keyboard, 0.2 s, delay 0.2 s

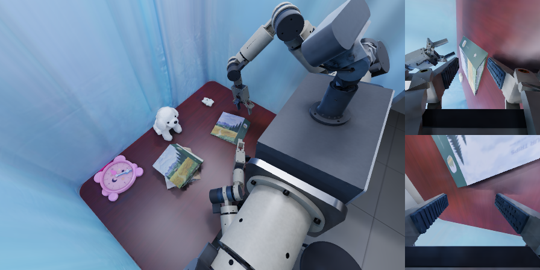R 252 765 679, 34 93 -14, -61 33 72, 76. L 193 777 455, 19 40 90, -9 92 -39, 50. Camera 821, 0 83 56, 100 0 0

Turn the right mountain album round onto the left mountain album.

R> a14 f3 w1 k2 q11 j4 x1
